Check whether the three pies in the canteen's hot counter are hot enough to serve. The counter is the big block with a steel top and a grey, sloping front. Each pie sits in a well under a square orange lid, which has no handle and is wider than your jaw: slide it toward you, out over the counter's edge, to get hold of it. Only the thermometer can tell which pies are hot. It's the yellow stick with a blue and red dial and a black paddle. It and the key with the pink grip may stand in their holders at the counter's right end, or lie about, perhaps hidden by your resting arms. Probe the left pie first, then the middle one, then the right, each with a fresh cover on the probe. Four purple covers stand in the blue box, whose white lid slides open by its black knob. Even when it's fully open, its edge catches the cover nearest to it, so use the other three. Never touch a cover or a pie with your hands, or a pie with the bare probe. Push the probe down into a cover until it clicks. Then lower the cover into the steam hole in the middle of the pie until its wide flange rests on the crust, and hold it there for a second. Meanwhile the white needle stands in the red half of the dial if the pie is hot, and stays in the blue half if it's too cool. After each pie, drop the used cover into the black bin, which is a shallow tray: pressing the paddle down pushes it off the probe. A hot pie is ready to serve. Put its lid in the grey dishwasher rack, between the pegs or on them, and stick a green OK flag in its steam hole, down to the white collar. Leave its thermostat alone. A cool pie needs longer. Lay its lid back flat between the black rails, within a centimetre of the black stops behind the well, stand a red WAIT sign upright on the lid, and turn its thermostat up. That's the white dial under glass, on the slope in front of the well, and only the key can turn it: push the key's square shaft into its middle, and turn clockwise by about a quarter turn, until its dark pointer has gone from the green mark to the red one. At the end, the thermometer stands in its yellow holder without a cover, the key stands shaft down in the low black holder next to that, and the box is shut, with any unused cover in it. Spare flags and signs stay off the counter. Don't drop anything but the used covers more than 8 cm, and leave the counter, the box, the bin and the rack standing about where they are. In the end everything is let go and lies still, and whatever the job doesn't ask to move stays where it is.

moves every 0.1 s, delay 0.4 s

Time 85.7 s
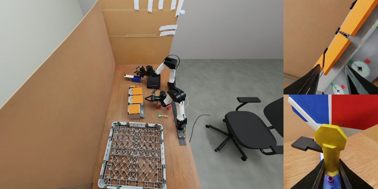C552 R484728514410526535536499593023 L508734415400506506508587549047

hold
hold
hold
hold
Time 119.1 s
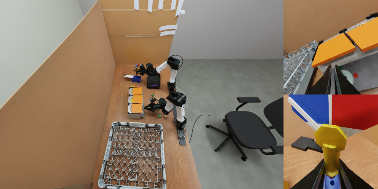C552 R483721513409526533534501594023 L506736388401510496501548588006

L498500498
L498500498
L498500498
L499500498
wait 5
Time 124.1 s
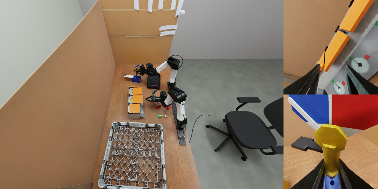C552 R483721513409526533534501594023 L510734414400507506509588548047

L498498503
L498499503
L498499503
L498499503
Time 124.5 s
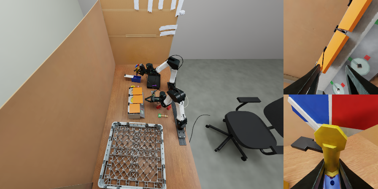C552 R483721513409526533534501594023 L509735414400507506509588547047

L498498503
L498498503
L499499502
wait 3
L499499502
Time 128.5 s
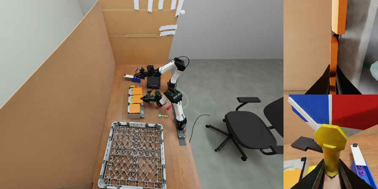C552 R483710478404528507507500600023 L496733416400507506507600501008

R497482460499494504490 L515477489502499501492
R497483460499494504490 L508484482
R497485460499494503490 L503491479500500500492
R496490460499494503490 L501491469
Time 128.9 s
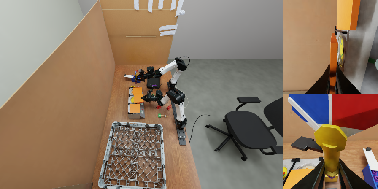C552 R482707463404528497497500600023 L499728416401508507508600499008

R495495460499494502490 L499488460
R494501460499494501490 L500485457
R494503460499495501490 L500486459
R493502460499495501490 L501490460
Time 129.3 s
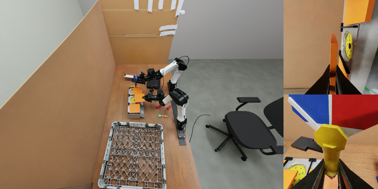C552 R483704448404525487487500599023 L501725410400508506508600500008

R493502461499495501490 L501492460499503500492
R494500473499497502490 L502495473499503500492
R494501473499497502490 L503494476499504501492
R494502472499497502490 L503495477499504500492
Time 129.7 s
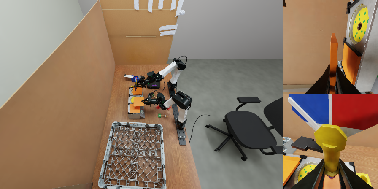C552 R483706434406525478477500597023 L499721395400507504507600501008

R494504469500496501490 L503494474499503500492
R495503476500497501490 L504494482500503501492
R494504484 L505496488499503501492
R494505488499500502490 L505499491499503500492
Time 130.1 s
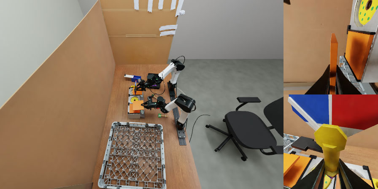C552 R482708424407524472471500596023 L498719384400508504508600501008

R495508489499500501490 L504498491
R496509491 L504498491
R496508493 L505500494
R497509496 L506500497
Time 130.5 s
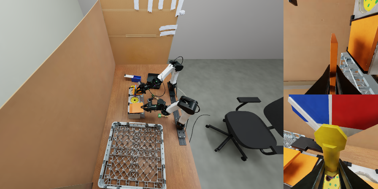C552 R482710418408524468467500595023 L497718378400507505507600501008

R497511498 L506500498
R498513498 L506501498
R499516499 L506501498
R500517499 L505501497
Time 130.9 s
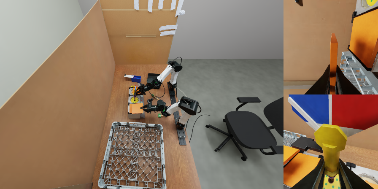C552 R481712416408523467466500594023 L497717376400507506507600502008

R501516500501500497490 L505501497
R502515500501500497490 L505501497
R502515500501500497490 L506501498
R502515500501501497490 L506501498
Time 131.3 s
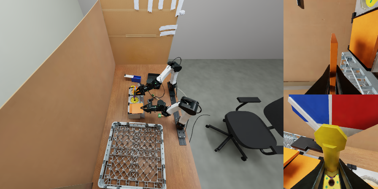C552 R480712415408521467467500594023 L497717377400507506507600501008

R502514500501501497490 L504500498
R502514500501500497490 L503499499
R502514500 L503499499
R502514500 L504499499
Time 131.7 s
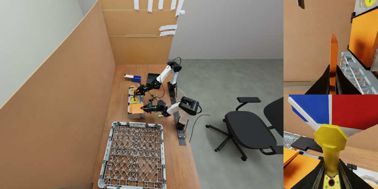C552 R480712415408521467467500594023 L498718376400507506508600501008

R502514500 L503499499
R502514500501501497490 L503499499
R501512500 L503499499
R501508500 L503499499
R501505500 L503499499
R501504500 L503500499
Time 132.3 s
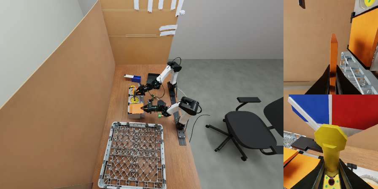C552 R480714415408522467467500594023 L498718376400507506507600501008

R500504499 L502501499
R500504499
R500504500
R500503500
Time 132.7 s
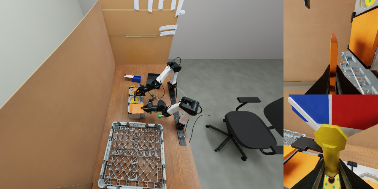C552 R481715415408523467467500594023 L498717376400507506507600501008

R500503499
R500503499
R500503499
R500503500
R500503499
R500503500
R500502500
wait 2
R499504501
R499507501501501499490
R498509501
R498510501500501498490
R498511501501501498490
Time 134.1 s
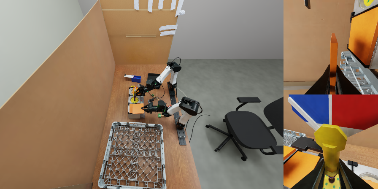C552 R480715415408523468467500594023 L498718376400507507507600501008

R498513501501501497490
R498513501501501497490
R498514501501501497490
R497514500
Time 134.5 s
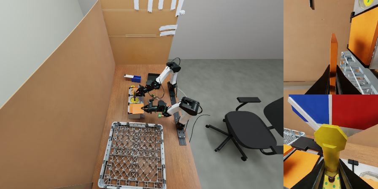C552 R480718415409525468467500594023 L498718376400507507507600501008

R497515500501501498490
R497515501
R497514501501501498490
R498514501
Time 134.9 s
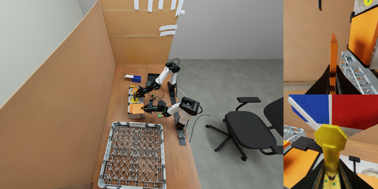C552 R480722415409529468467500594023 L498718376400507507507600501008

R498515501501501498490
R501519502502501496490
R504524504503501494490
R506525504503501493490
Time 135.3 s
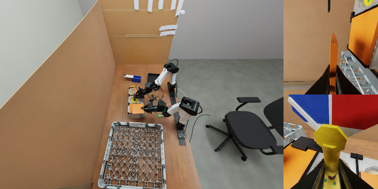C552 R479727415410531469467500594023 L498717376400507507507600501008

R506525504503501493490
R507527505504501493490
R508529505504500492490
R509532505505500491490
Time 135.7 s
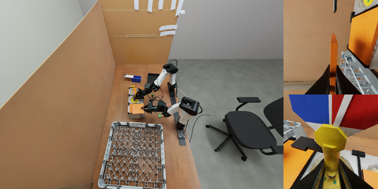C552 R479730415410532469468500595023 L498717376400507507507600501008

R509535505505500490490
R510538506505500490490
R511539506506500489490
R511540506506500489490
R511539506506500489490
R510539506505500489490
R510539506505500490490
R510538506505500490490
R511540506506500489490
R511540506506500489490
R511539506506500489490
R511539506506500489490
R510539506505500489490
R510538506505500490490
R510538506505500490490
R511540506506500489490
R511539506506500489490
R511539506506500489490
R510539506505500489490
R508523505504500493490 L500501497500500499492
R505508504502500497490 L500502493501499498492
R503494503501499500490 L499503490501498497492
R502491503501499501490 L500504493501499497492
R502476503499499504490 L499505486502498497492
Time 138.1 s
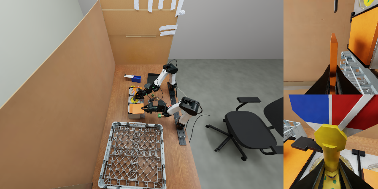C552 R479730415410532469468500595023 L498717376400507506507600501008

R502461504498499507490 L498505478502496496492
R502451504497499509490 L497506474502495495492
R501448503498499508490 L495500470503495496492
R500447501498499507490 L492495467504495497492
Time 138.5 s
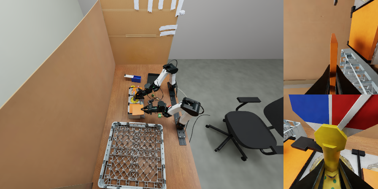C552 R479729415410532469468500595023 L498717372400509504509600501008

R498443500498498508490 L489491465505494498492
R501447503498499508490 L489491465505495498492
R507456508499499506490 L489491465505495498492
R511467511500499503490 L488489465504495499492
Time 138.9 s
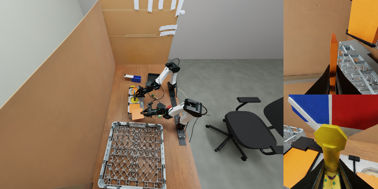C552 R480720416409529469468500595023 L497719360401515495515599502008

R514472520500501502490 L488490466504495498492
R517476530500503502490 L487493465503496497492
R520481536501504501490 L487495464502496496492
R514486526 L488492479
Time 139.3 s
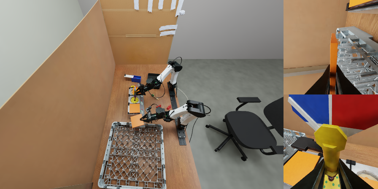C552 R482712417409527469468501595023 L496720345403522486521598506008

R515487526500502501490 L488493482501499499492
R519489531501502500490 L488496479501498498492
R524488539501503499490 L488498470501496497492
R517484527 L489499480501498497492
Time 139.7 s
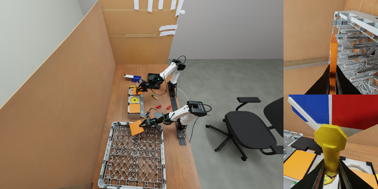C552 R487707426408528473472501596023 L495722332406528479526596510008

R517487525500501501490 L492507489501499497492
R520495528501501499490 L494515494501500497492
R524497536501502498490 L496522492501500496492
R517492525 L498519494501500496492
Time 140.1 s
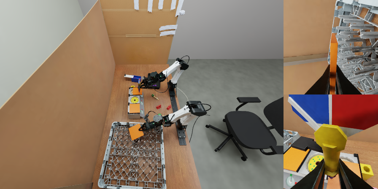C552 R493705436407530478477501597023 L494722323408531474528595512008

R517495523501500501490 L499521498501501496492
R520503526501500500490 L499523501500501497492
R525507534502502498490 L499527502500501496492
R518501522 L500525502501501495492
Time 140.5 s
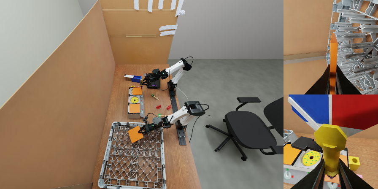C552 R499704446407532482482502598023 L493724321409532473529595513008

R517502520501499500490 L500521502501501495492
R519508524502499500490 L500518501501500497492
R523515531502501498490 L500520501501500497492
R517508519 L501520501501500496492
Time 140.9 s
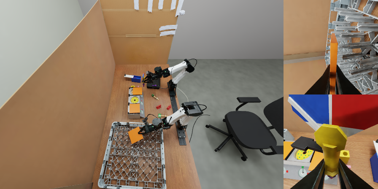C552 R505706456407534487486502599023 L493728321409532474530595513008

R516510517502498499490 L501517501501500495492
R518514520502498499490 L500512501501500496492
R522520526502500498490 L500511501501500497492
R516513515 L500511501501500497492
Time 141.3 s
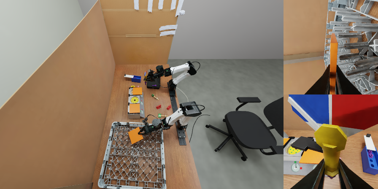C552 R510710466407536491491501600023 L493731321409532474529595513008

R515513514501497500490 L500511501501500497522
R517515517501497499490 L500511501501500497522
R521520524502499499490 L500511501501500497517
R515512512502496500490 L500512501501500496500
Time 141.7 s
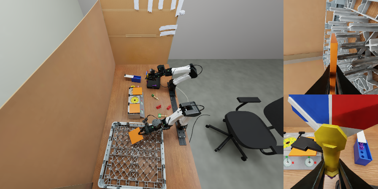C552 R516716475408539496496501600023 L493731321409532474530595513008

R514514511502496499490 L500512501501500496500
R515516515501496499490 L500510501501500497500
R515517515501497499490 L500510501501500497500
R512513508501496500490 L506506504
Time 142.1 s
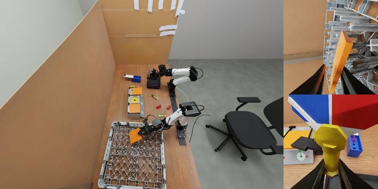C552 R521722484409541500501501600023 L493731321409532474529595513029

R509509504501495500490 L513501507501499498500
R506504502502495501490 L522498509
R503501498502495501490 L527492509
R501500495501495501490 L518480508501499501500
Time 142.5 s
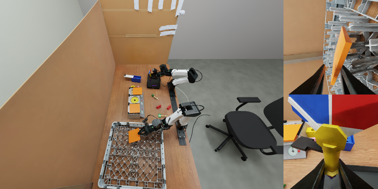C552 R525727491410543503503501600023 L493731321409532474530595513029

R501500496500496501490 L508470506501499503500
R501500496500497501490 L500471504501499504500
R501499497500497501490 L498473510503500502500
R501499497500497501490 L498474517504500500500
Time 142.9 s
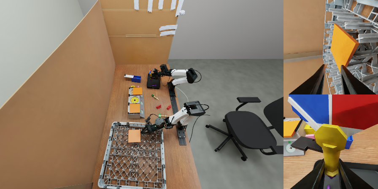C552 R527728492410543502502499600023 L501729323410534474531594513029

R501499497500497501490 L499474529507502500470
R501499497 L498475536510502500470
R501499497 L499480538512502500490
R501499497 L500482539513501500500
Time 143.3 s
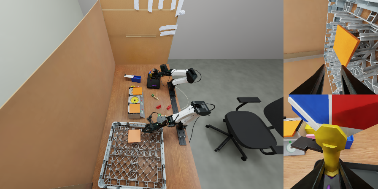C552 R527728492410543501501500600023 L503724326410537476534593514029

R501499497 L500482540514500499500
R501499497 L500482541515500499500
R501499497 L498482529512499501500
R501500498 L499483529512499500500
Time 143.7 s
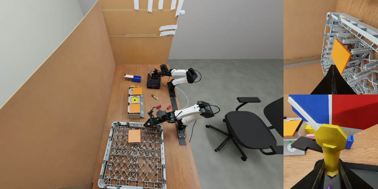C552 R527728492410543501501500600023 L504721339411543485540590520000

L501485534512499498500
L501484543513501497500
L499485531511499499500
L499488530511499498500
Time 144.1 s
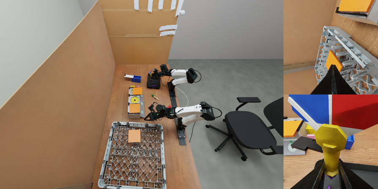C552 R527727492409542500500500600023 L506720350413548493545585528000

L500491535512500496500
L501490543513501495500
L499490533511500497500
L500491533511500497500
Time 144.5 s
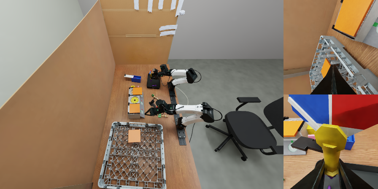C552 R527727491409542499499499600023 L507717362414551501548580535000

L502492537512501496500
L503491545513503494500
L501492536511502495500
L501491538512502495500
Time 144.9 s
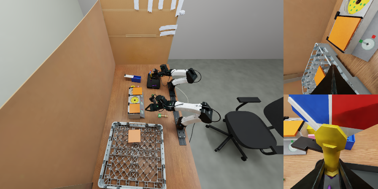C552 R527728491409542499499500600023 L508715373417555510554574541000

L503492542513503494500
L505492550514504493500
L504493538511503495500
L504493538511503495500
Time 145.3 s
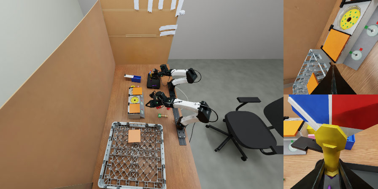C552 R527728491409542499499500600023 L509714384420557518558567547000

L505493542511503494500
L505492550513505493500
L505494538510503494500
L504493538511503494500
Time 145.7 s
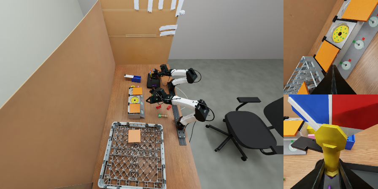C552 R527728491409542499499500600023 L510713396424558527563558551000

L504490543512504494500
L505489551514505494500
L505491542512504495500
L506492542512504495500
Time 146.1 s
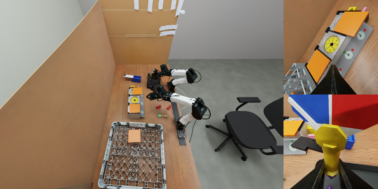C552 R527728491409542499499500600023 L511711407428559536568550554000

L506492545512505494500
L507491552513506493500
L507493540510505494500
L507493540510504494500
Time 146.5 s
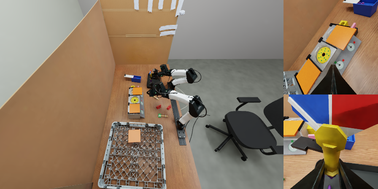C552 R527728491409542499499500600023 L512709419432557546572541556000

L507492544511505493500
L508492553513506493500
L508495540510505494500
L509496540509505493500
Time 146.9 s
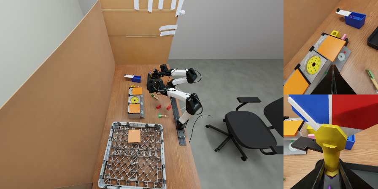C552 R527728491409542499499500600023 L514708431437555555576531557000

L509493544510505493500
L510492553513506493500
L509496540509505494500
L510498539509505493500
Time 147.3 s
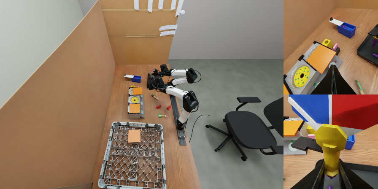C552 R527728491409542499499500600023 L515706442442552563580521556000

L509495543510505493500
L511493552512507492500
L510497540508506493500
L511498540509506493500
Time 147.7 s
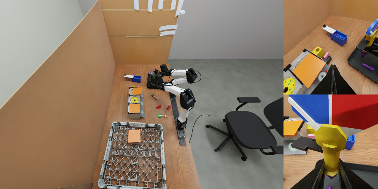C552 R527728491409542499499500600023 L516705454447547570583512554000

L511496543510506493500
L512495546510506493500
L513503542508506493500
L512508537508505494500
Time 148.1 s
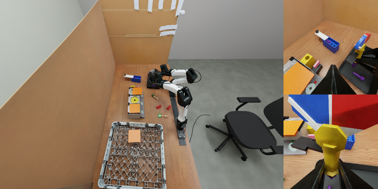C552 R527728491409542499499500600023 L517703465453542578586502551000

L510509528505504495500
L509514518501503495500
L508514511500502496500
L507513509500502497500
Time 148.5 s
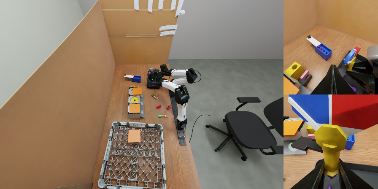C552 R527728491409542499499500600023 L519702477458535584588493547000

L508517508498502497500
L508523507497502497500
L508526506496502497500
L509529506495501497500
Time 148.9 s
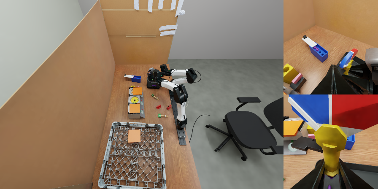C552 R527728491409542499499500600023 L519703479460533585588489546000

L509532505495502496500
L509529506496501497500
L508525505496501497500
L508523506496501497500
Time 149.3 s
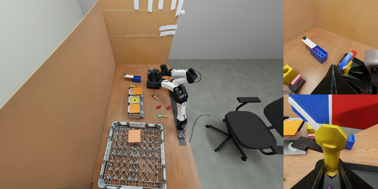C552 R527728491409542499499500600023 L519704479460533585588489546000

L507521506496501497500
L507521506496501497500
L507521505496501497500
L507521505496501497500
